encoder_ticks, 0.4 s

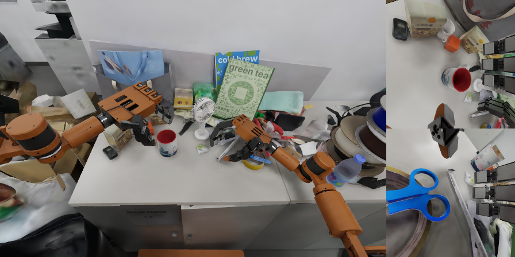R joints 121 -77 -97 -58 -57 -51 102, 545 -133 45, -37 46 -81, -93 -13 34, 66, tips -132 -48 136, -169 -123 131, -145 -151 130, -123 -177 112. L joints -156 -47 -9 114 19 -29 96, 533 146 171, -11 3 -99, 99 11 -10, 92, tips -133 47 138, -184 152 124, -160 181 123, -132 205 111. Torso joints 615. Base. Head 0 46. Camera 85 1 664, 69 0 -72, 1 -100 1
3424,1168,944,1389,1394,1470,3208,66,-132,-48,136,-169,-123,131,-145,-151,130,-123,-177,112,275,1519,1947,3344,2264,1716,3135,92,-133,47,138,-184,152,124,-160,181,123,-132,205,111,615,0,0,2048,2048,2572

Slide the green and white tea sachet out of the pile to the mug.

3431,1170,943,1397,1394,1464,3209,66,-132,-48,136,-169,-123,131,-144,-150,130,-123,-178,112,275,1519,1947,3344,2264,1716,3135,92,-133,47,138,-185,152,124,-160,181,123,-132,206,111,615,0,0,2048,2048,2571
